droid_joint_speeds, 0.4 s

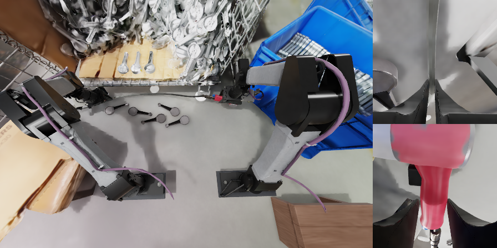R joints -1 124 74 -28 -1 97, 421 -188 46, 19 1 -98, -97 13 -19, 40. L joints 35 146 106 -35 7 -78, 457 476 24, 28 6 -96, 88 38 28, 8. Camera 74 11 641, 32 1 -95, -3 -100 -2

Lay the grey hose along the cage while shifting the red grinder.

[0.00, 0.00, -0.02, 0.08, 0.01, 0.24, 1.00, -0.01, 0.02, -0.01, 0.03, -0.02, -0.02, 1.00]
